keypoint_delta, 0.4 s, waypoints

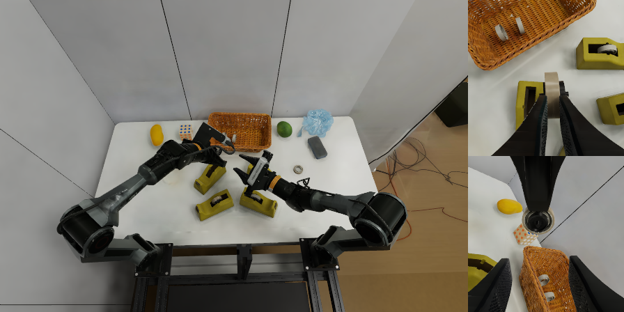R 9 730 412, -78 12 62, 39 -67 63, 45. L -80 715 452, 36 77 52, 83 -1 -56, 10. Camera 974, -1 86 52, 100 2 0

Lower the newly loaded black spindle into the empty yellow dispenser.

R554503458556589488537634485 L474573542482525466501526457
